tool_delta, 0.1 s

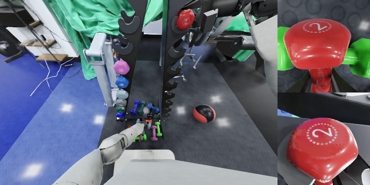R 154 96 416, -85 28 44, -32 -95 -2, 29. L 14 1118 182, -2 98 -18, -96 -6 -27, 29. Base. Camera 1161, 0 82 57, 100 0 0

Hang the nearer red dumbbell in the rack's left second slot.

R501497501502500500471 L501500499499499501471 B500500500
